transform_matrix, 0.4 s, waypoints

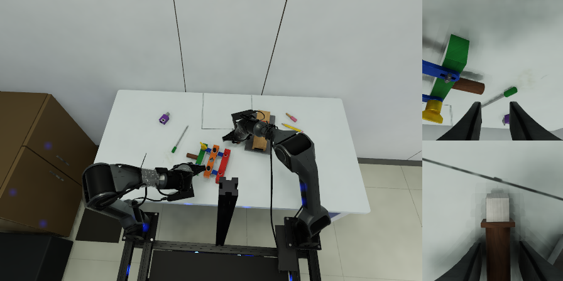R 404 -72 13, 24 8 -97, 32 -95 0, 33. L 208 154 101, 56 14 -82, -24 97 0, 25. Camera -179 21 1016, 49 3 -87, 4 -100 -1
right matrix: 0.916 0.318 0.244 0.404 0.306 -0.948 0.084 -0.072 0.258 -0.002 -0.966 0.013; gripper: 0.033
left matrix: -0.797 -0.239 0.555 0.208 -0.194 0.971 0.139 0.154 -0.572 0.003 -0.820 0.101; gripper: 0.025

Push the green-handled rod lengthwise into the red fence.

right matrix: 0.914 0.326 0.241 0.401 0.315 -0.945 0.085 -0.072 0.256 -0.002 -0.967 0.035; gripper: 0.000
left matrix: -0.797 -0.238 0.555 0.209 -0.195 0.971 0.137 0.154 -0.571 0.001 -0.821 0.101; gripper: 0.026
